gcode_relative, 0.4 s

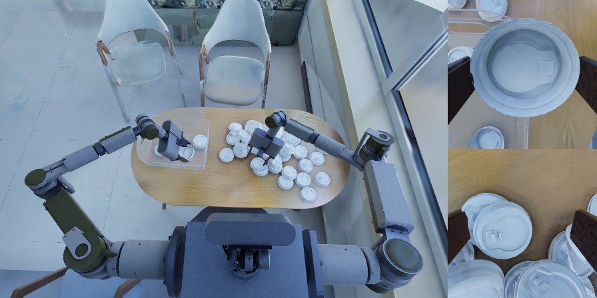R 493 -105 85, -28 27 -92, 44 89 13, 84. L 469 235 208, 0 -40 -92, -100 4 -2, 81. Camera -18 35 1268, 43 2 -90, 3 -100 -1

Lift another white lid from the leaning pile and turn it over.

T1 G91 G1 X2.7 Y-1.8 Z-6.1 A-11.1 B-1.7 C-2.9 S84.0
T2 G91 G1 X1.4 Y10.7 Z-3.5 A5.1 B-0.3 C-0.4 S40.8
